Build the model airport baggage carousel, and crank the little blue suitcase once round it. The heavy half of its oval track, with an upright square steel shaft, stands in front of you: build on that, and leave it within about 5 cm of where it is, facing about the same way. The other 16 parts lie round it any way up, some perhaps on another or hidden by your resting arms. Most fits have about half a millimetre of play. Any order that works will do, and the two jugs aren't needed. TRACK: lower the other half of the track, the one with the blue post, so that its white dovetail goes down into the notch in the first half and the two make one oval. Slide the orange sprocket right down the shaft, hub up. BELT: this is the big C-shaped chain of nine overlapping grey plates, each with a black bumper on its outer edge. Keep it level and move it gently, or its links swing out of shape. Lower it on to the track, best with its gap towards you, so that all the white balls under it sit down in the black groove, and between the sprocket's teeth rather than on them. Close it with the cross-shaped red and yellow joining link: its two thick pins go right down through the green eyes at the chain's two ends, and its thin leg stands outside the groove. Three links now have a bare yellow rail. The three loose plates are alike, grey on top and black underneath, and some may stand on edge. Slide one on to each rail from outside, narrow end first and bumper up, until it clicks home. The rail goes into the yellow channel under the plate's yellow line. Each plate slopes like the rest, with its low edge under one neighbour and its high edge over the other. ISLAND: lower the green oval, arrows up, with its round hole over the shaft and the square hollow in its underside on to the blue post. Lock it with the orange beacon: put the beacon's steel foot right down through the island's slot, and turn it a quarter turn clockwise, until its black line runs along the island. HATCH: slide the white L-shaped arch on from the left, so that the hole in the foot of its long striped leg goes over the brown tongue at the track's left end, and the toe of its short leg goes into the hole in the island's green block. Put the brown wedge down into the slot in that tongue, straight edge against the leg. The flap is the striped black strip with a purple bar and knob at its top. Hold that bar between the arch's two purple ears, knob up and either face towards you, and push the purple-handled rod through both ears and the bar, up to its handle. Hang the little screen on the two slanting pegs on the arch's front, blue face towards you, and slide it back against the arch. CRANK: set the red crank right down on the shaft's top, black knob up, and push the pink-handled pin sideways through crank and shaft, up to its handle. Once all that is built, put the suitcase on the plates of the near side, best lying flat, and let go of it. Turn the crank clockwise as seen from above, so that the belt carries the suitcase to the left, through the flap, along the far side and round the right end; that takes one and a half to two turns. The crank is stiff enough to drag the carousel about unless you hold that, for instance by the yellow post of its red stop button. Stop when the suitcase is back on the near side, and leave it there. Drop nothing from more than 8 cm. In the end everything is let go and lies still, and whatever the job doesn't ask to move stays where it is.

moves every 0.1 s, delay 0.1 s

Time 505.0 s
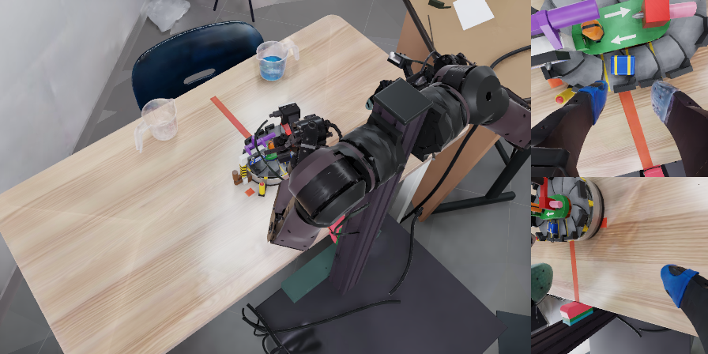C558 R573735450436577507572556541078e632691400 L518744424486589544595499531033e515712349

R466497495507500494460e485518502 L489500484512508501500
R462497495508500494469e480521505 L486504481512508501500
R455494494507501496482 L486508478511508501500
R456494495507501494494 L486509479511508501500
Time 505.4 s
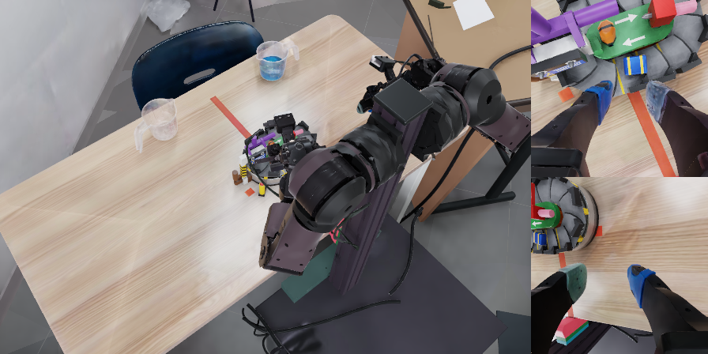C558 R561736448447583515580543543029e627696402 L513744419492578562598496518029e511710336

R469493497505499497500 L492508484506505500500
R468493497506499498500 L491508484506504501500
R466497498508501494500 L490507486512508501500
R469495494505499497500 L490510484506505501500
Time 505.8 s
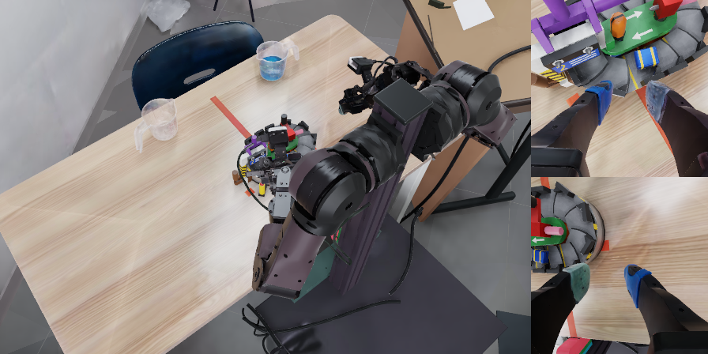C558 R550736447456587524585531543029e619700408 L510745414499566575600494506029e509706325

R467492497505499497500e466516507 L488514482505505501500
R464495497507501494500e456518507 L489511485512509500500
R466495493503500499500 L487513484507504501500
R466495494504500497500 L488514483506504501500
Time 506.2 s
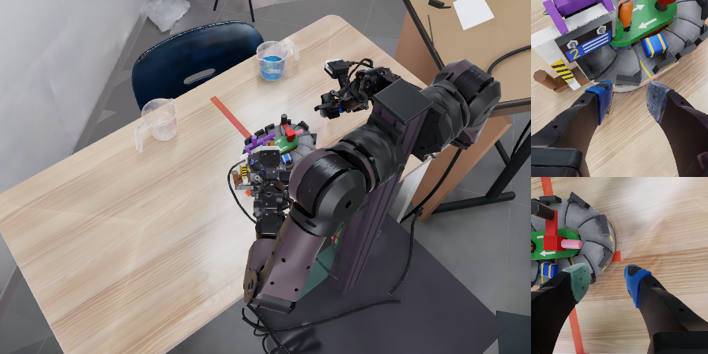C558 R538734445461587530586523545029e606706411 L505751408504558581600496498029e506701318

R469498499506502493500 L491511486511508501500
R468497491502499498500 L488514485506504502500
R473496493502500499500e467507490 L490513488504503501500
R478498496503501496500e468505489 L495509492507505500500
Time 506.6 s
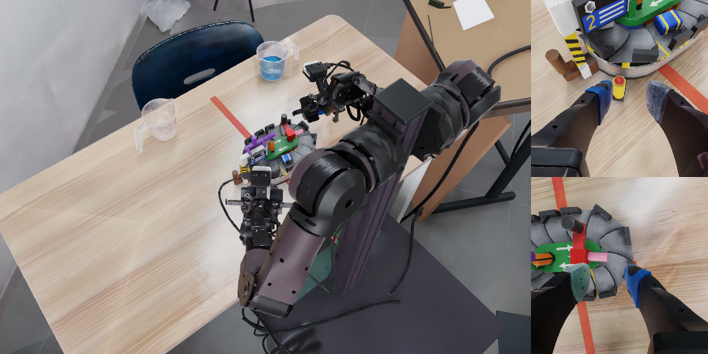C558 R530734446471587539590511542029e592709410 L503753404511545589599497489029e505699317

R476499492501499497500 L492512491505504501500
R480498494502499498500 L494508494504504501500
R485498497 L496507496504503501500
R488499497501500499500e481502484 L497506496504503500500
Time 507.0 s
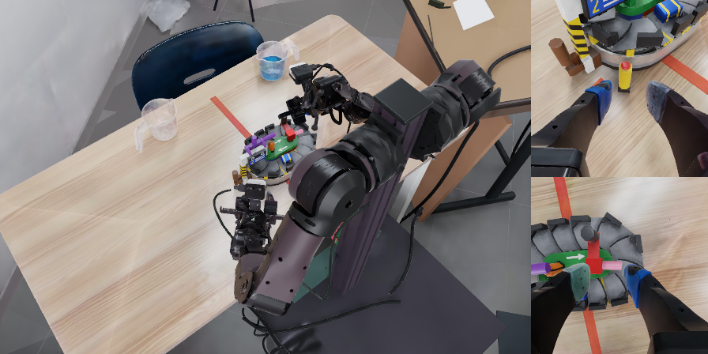C558 R523734444475588541590506542029e583710407 L500757401515540591599500484029e504700318

R490499498502500498500e481502480 L499507497503502499500
R490501494 L498506498503502500500
R491503494499499498500 L499505499504502500500
R493501498501500497500 L498506498503502500500
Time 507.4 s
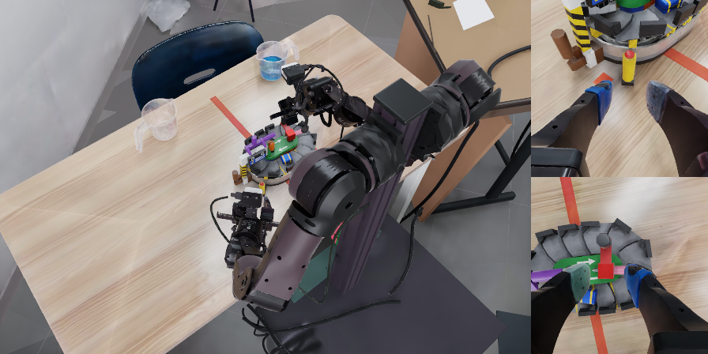C558 R519734443478587543591502541029e577710403 L498760398518535592598501481029e504701320

R493499498e489499490 L500504499
R495499498e493500490
R498501497 L502499502
R501503498 L502500502
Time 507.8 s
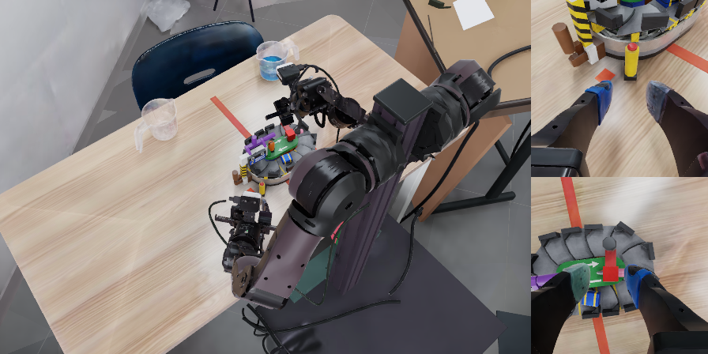C558 R518733443478587544591502541029e575710402 L498760398518535592598502480029e504701321

R501502499 L502500502
R501502499
hold
hold
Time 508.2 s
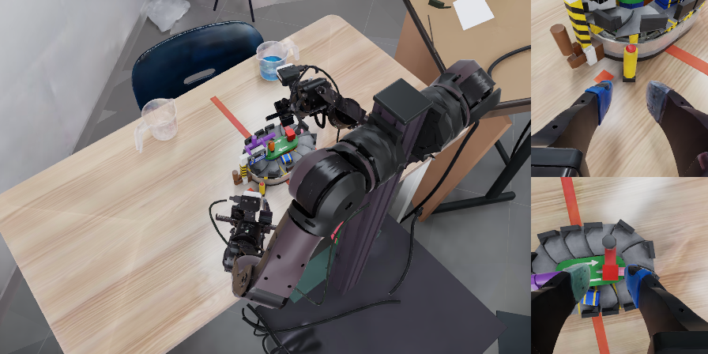C558 R518733443478587544591502541029e575710401 L498760398518534592598501480029e504702322

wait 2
R500508501500500500495 L502502507501501500500
R500515501500499500495 L503505515
R501513499 L502503513
R501511501 L502501512
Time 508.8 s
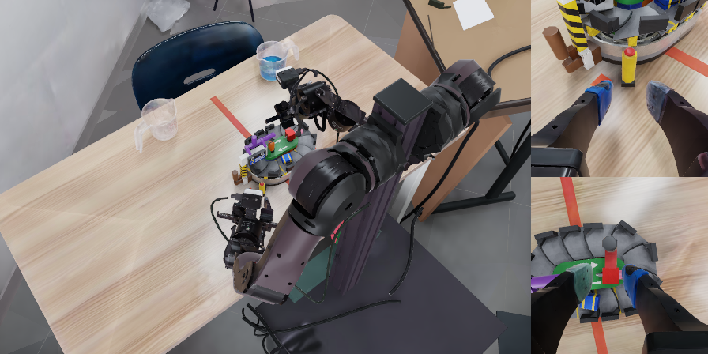C558 R518737443478587544591502542025e576710401 L499761402519533592598501479029e504703324

R499510504 L502504510499501499500
R500511503 L503504512
R500506501 L500502508
R500504502 L501501506
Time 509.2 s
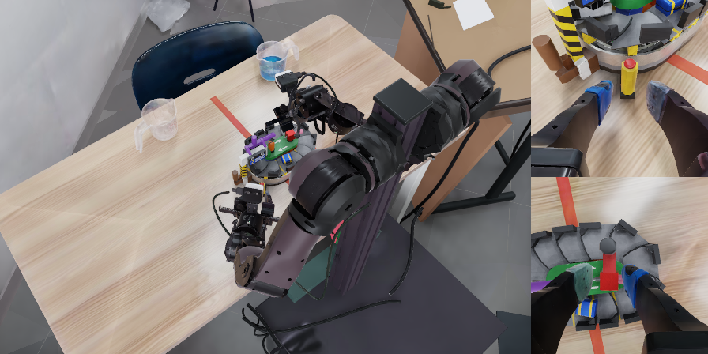C558 R517740444478587544591501542025e576710400 L500763406521533592598500478029e504705328

R499504504 L501503506
R498505505 L501503507
R498502504 L500501505
R497501505 L501501505
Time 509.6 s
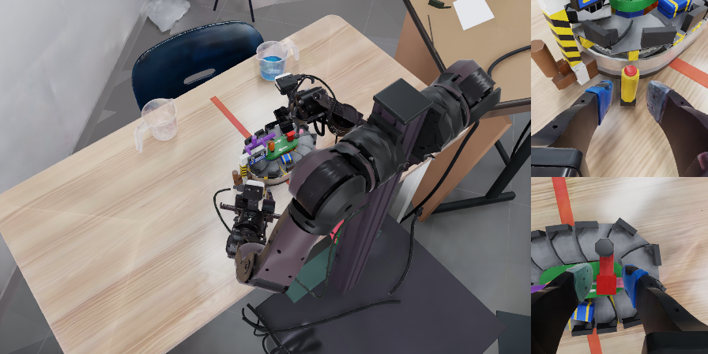C558 R518743445479588543591501542025e576710400 L500763408521533592598500478029e505706330

R496500506 L501503505
R497500505 L501502504
R497498503 L500501502
R497497502
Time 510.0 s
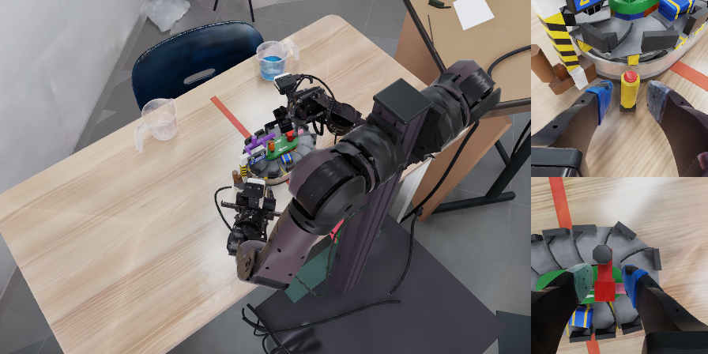C558 R517744446479588543591501542025e575710401 L501764409521533592598500478029e505707331

R498497501
R498497501
R498497501
R498498502
R499499501
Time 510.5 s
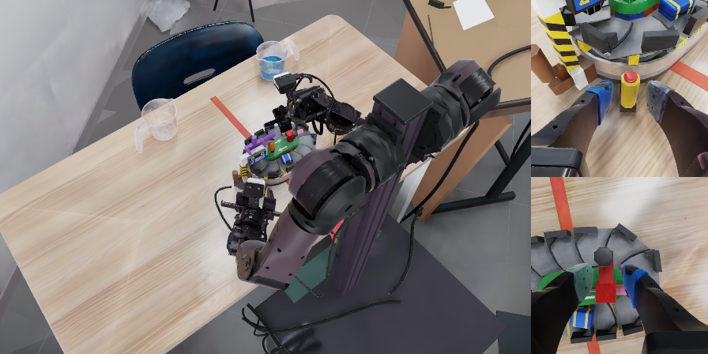C558 R516743447479587544591501542025e575710401 L501764410521533592598500478029e505707331

hold
hold
R499500502 L500500500500500500491
R497500504 L500500500500500500491
R497500505 L500500500500500500495
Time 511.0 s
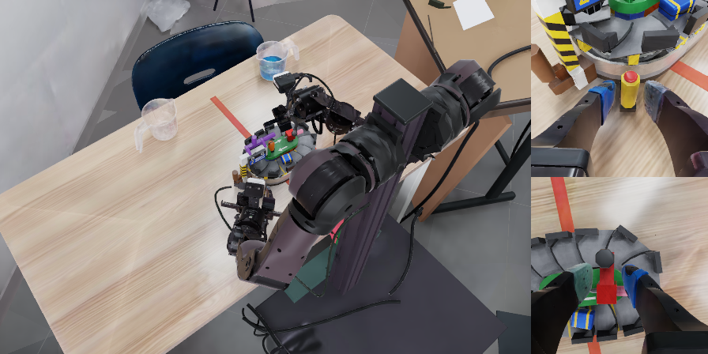C558 R516743447479587544591501542025e575710402 L501764410521533592598500478020e505707331

R498499504
R499500502501500500476 L500500500500500500481
R500500501501500500476 L499500500500500500481
R500501500500500500487 L499500500500500500488
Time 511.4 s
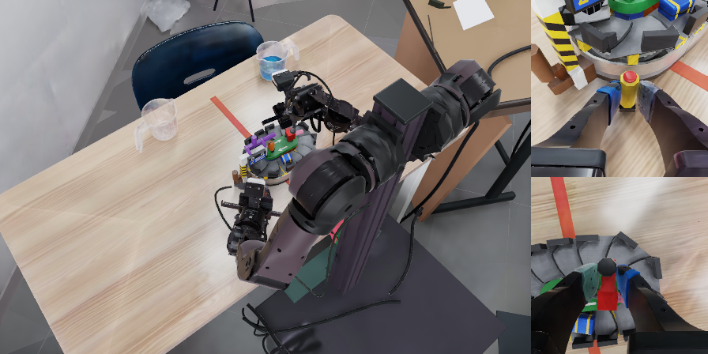C558 R515743448478587544591501542014e574709402 L501764410521533592598500478014e505707331

R500501500500500500487 L500500500500499500487
R500501500500500500487 L500500500500499500487
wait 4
R504501500500494500490
R507500499500488500490
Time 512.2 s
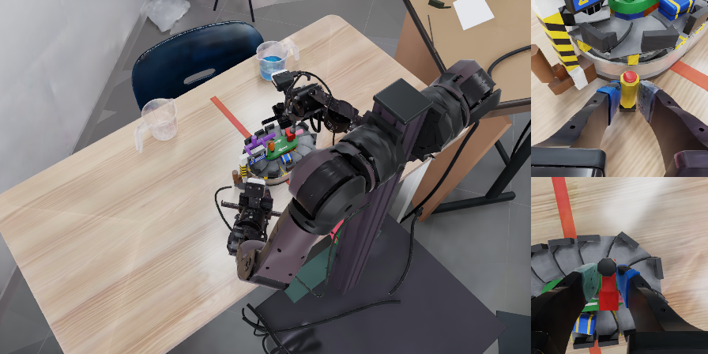C558 R514743448476587543589502546014e575710403 L501764410520533592598500478014e505707331

R510500502500487499490
R510500502500487499490
R509500502500487500490e521500515
R511500502500487500490e523498517
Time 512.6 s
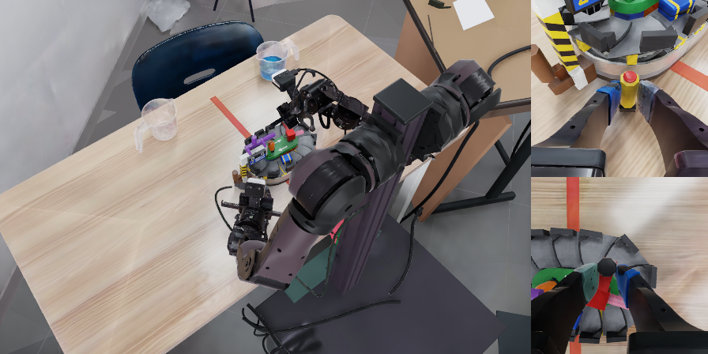C558 R517742449467586538578503562014e581710406 L501764410520533592598500478014e505707331

R512501502501486498490
R512501501501486498490
R511501500500486498490
R512501500500487498490
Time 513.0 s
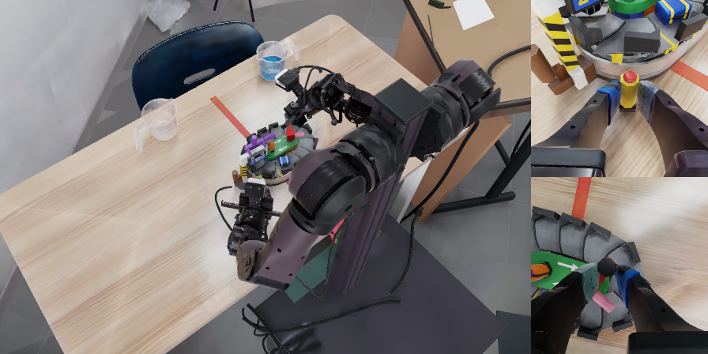C558 R519742449460586531563502578014e588709410 L501764410520533592598500478014e505707331

R513501499500487498490
R512501498500486498490
R511502497500486498490
R511502497500486499490
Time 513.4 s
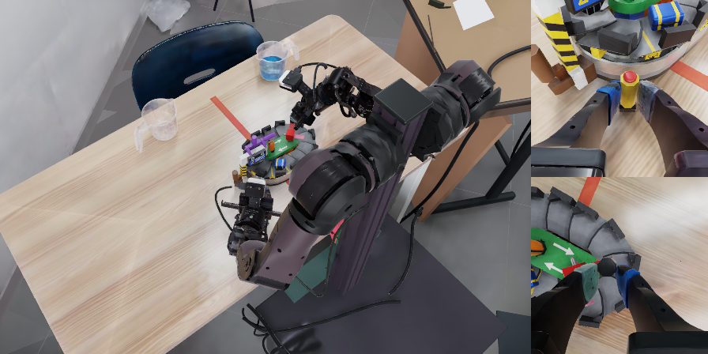C558 R522742449455586523546501589014e593708413 L501764410520533592598500478014e505707331

R511502496499485499490
R511502495499485498490
R510502495500485498490
R508501495500485498490
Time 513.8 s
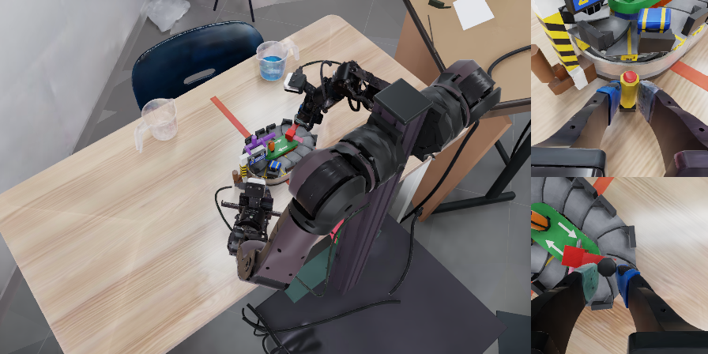C558 R525742448451586513527501596014e597706416 L501764410520533592598500478014e505707331

R507501495500485498490
R507502494500485498490
R507502493500484498490
R506501493500484498490
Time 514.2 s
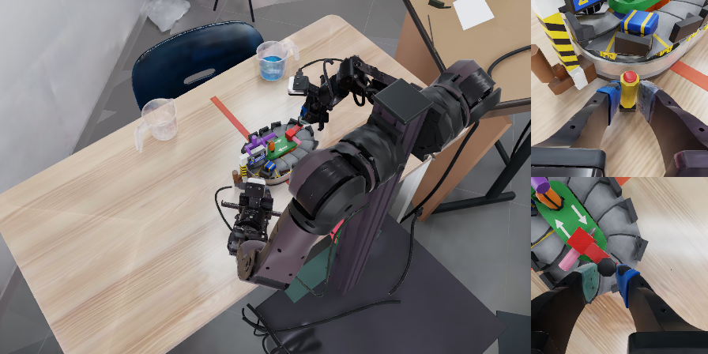C558 R527742447450586503506501600014e600704419 L501764410520533592598500478014e505707331

R505501493500490499490
R505501493500495499490e509492509
R505502492499497499490e510492509
R505502491500497498490
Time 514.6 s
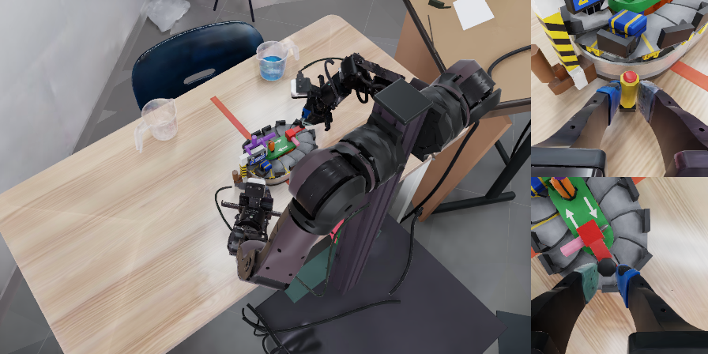C558 R528742445449586498498501600014e602702421 L501764410520533592598500478014e505707331

R504502491
R504502489
R503502488
R503502487499497498490e505496503
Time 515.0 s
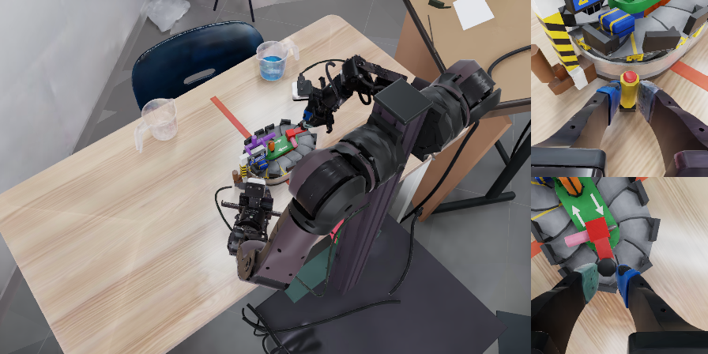C558 R528742443450586499498500600014e603701422 L501764410520533592598500478014e505707331

R502502486499496499490e505496504
R501502486499496499490
R501502486499496498490
R500502485499496499490
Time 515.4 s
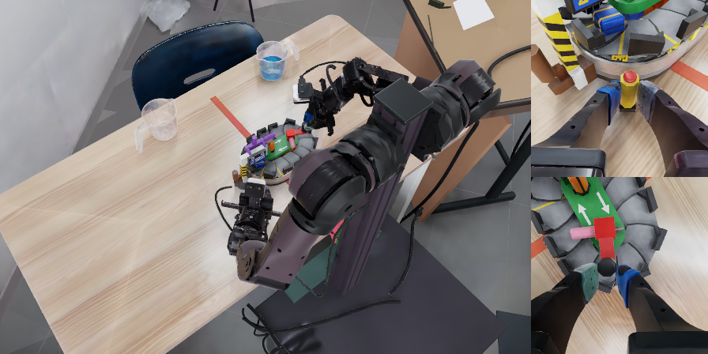C558 R529742442450587499496499600014e604700423 L501764410520533592598500478014e505707331

R499502484498495499490
R499502485498496499490
R499502486498496499490
R499502487498497499490
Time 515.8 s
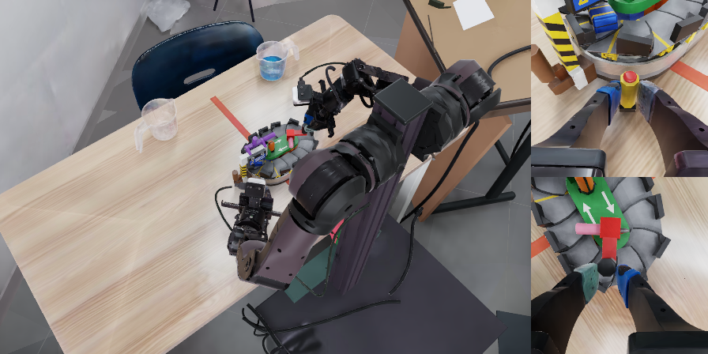C558 R529742441451587499495499600014e605700423 L501764410520533592598500478014e505707331

R499502488498497500490
R499502488498497500490
R499502488498497500490
R499502489497497500490
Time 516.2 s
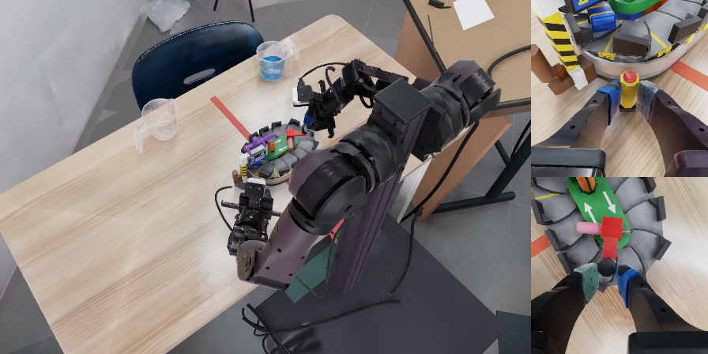C558 R529742440451587498494499600014e604701422 L501764410520533592598500478014e505707331

R499502491497498500490
R500502495
hold
R501501502
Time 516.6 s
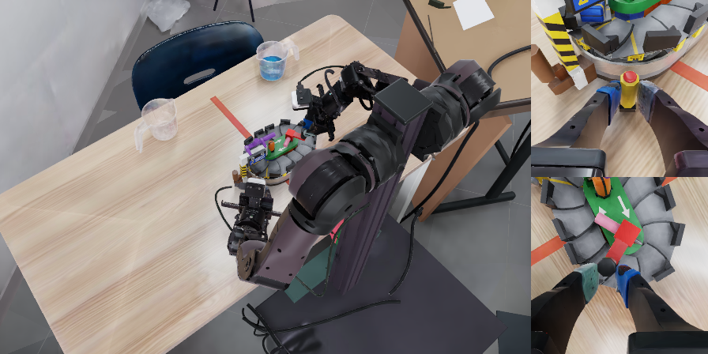C558 R528742437450587495492501600014e604701422 L501764410520533592598500478014e505707331

R501501502
R501501502
R501501502
R501501502
R501500502
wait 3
R499500498501499499490
R497501495501498499490
R493500492500496500490
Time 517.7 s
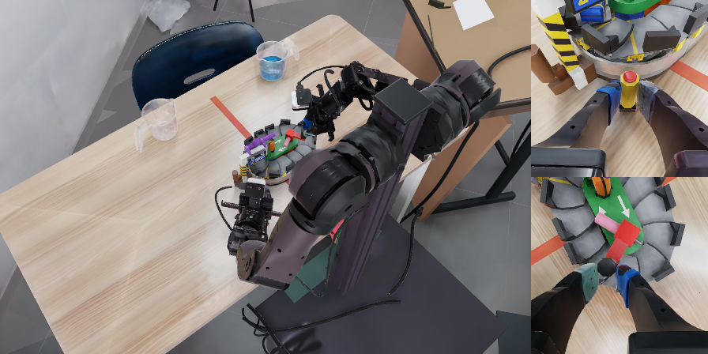C558 R528742437451587495491501600014e604701422 L501764410520533592598500478014e505707331

R490500489500494501490
R488500491500494501490
R486500492500494500490
R485500495500494500490
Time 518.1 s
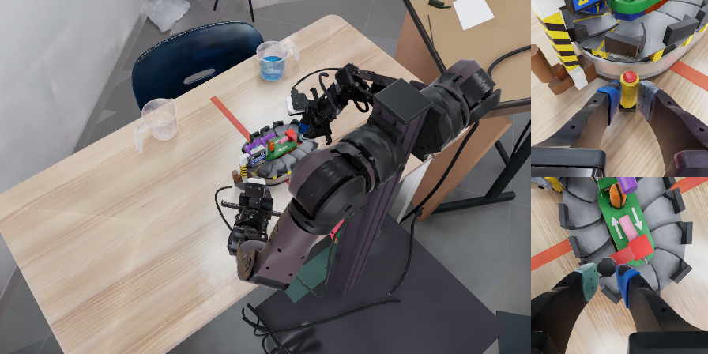C558 R524743433452587491483501599014e601701423 L501764410520533592598500478014e505707331

R485500497500494500490e487496510
R487500501501495500490e488494512
R488500504501496500490
R489500506501497500490
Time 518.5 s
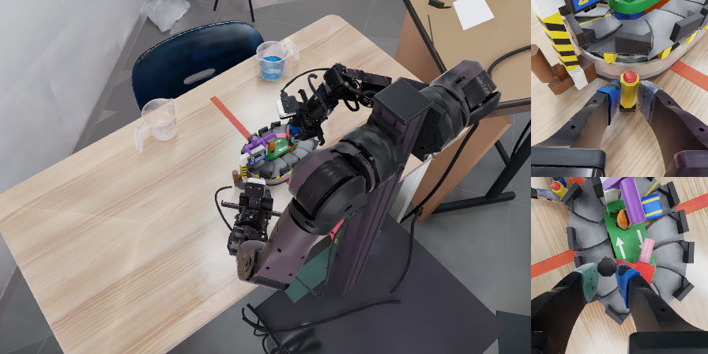C558 R519743432453587487475501597014e595701425 L501764410520533592598500478014e505707331

R489500506500497500490
R491500507
R492500508501499500490e494491511
R494500508e496490512
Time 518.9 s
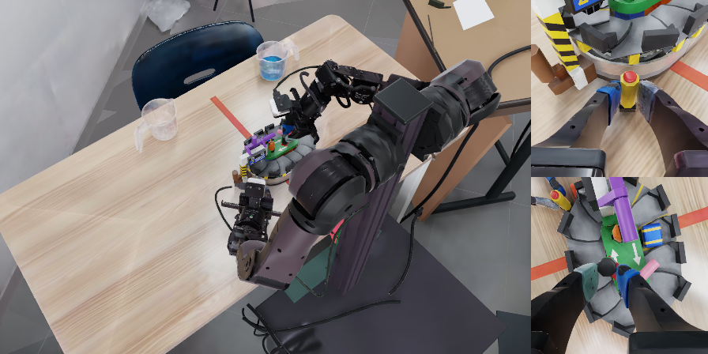C558 R515743433453587484471502596014e592700427 L501764410520533592598500478014e505707331

R496500509
R496500509
R496500510501500501490
R496500510
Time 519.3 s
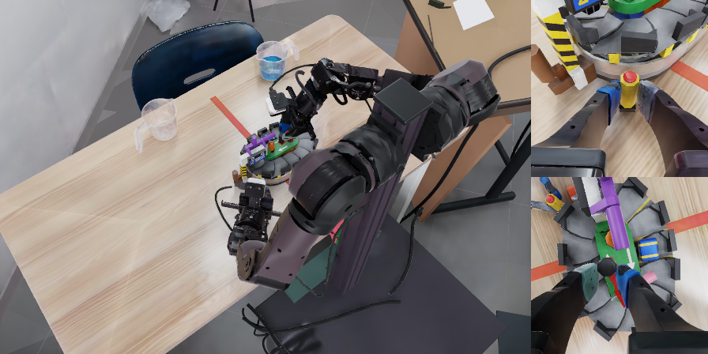C558 R513743435453587483470503595014e590697430 L501764410520533592598500478014e505707331

R497500511e497491510
R497500511e497489511
R498500514502502499490
R498500514503502500490
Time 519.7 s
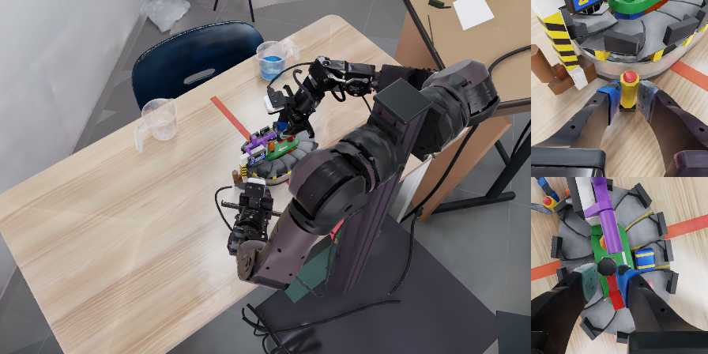C558 R512743436453587482469503595014e588695432 L501764410520533592598500478014e505707331

R498499514503502500490
R498499514502502500490
R499499514502502500490
R499499514503502500490e499490509
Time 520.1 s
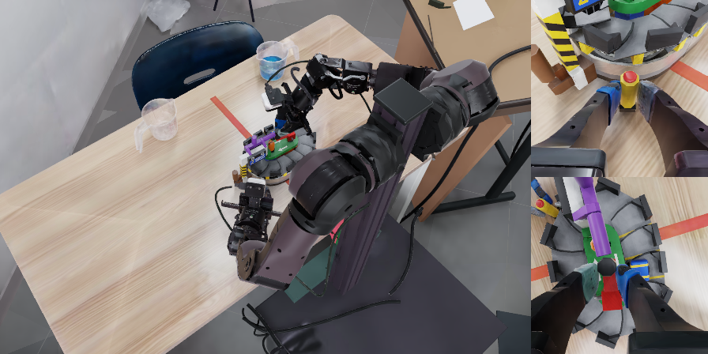C558 R511743438453586482469504595014e587694433 L501764410520533592598500478014e505707331

R500499515503503500490e500489510
R501499517503503500490
R501499518503504500490
R502499517503504500490
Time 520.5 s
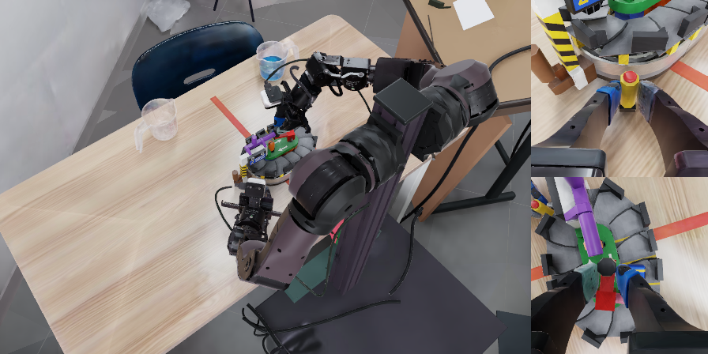C558 R511743440452586482471504596014e586692435 L501764410520533592598500478014e505707331

R503499517503504499490
R504499519504504499490
R504499518504504499490e503492506
R505499517504503499490e503492506
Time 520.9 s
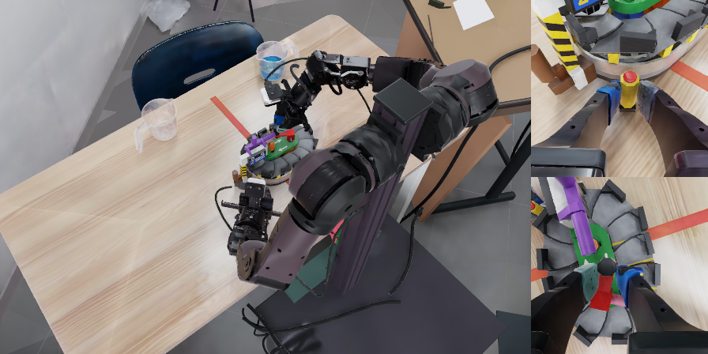C558 R511743440452586481472505596014e586691435 L501764410520533592598500478014e505707331

R505500517504503499490
R505500516504504499490
R505500516504504499490
R505500515504503499490
